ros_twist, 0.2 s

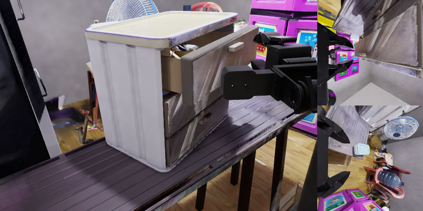R 263 -338 208, 78 22 -58, 27 -96 -1, 94. L 129 267 299, 82 -58 0, 0 0 100, 41. Camera -167 742 444, 74 -49 -46, -58 -81 -7

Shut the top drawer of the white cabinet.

right_twist: {linear: {x: 0.000, y: 0.000, z: 0.000}, angular: {x: 0.00, y: 0.00, z: 0.00}}
right_gripper: {position: 0.094}
left_twist: {linear: {x: 0.045, y: -0.004, z: 0.002}, angular: {x: 0.01, y: 0.01, z: 0.00}}
left_gripper: {position: 0.037}
